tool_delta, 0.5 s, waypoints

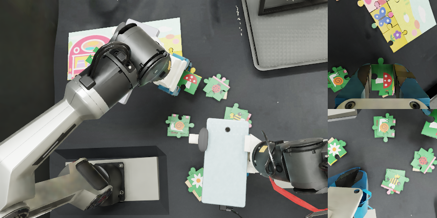R 37 683 38, -36 93 12, 12 -8 99, 0. L -66 637 214, 4 97 23, 46 -22 86, 40. Camera 703, -16 96 21, 99 16 0

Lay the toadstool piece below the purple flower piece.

R595568490506538561500 L543491519506505437495
